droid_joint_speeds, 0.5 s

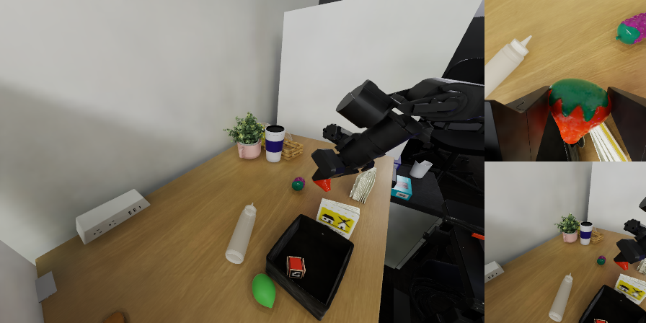R joints 17 131 131 -57 7 41, 550 143 378, 55 3 -83, -36 -89 -27, 41. Camera 491 538 652, 54 -66 -53, -79 -61 -4

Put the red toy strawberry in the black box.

[0.41, 0.24, 0.01, 0.01, -0.24, -0.32, 0.59]
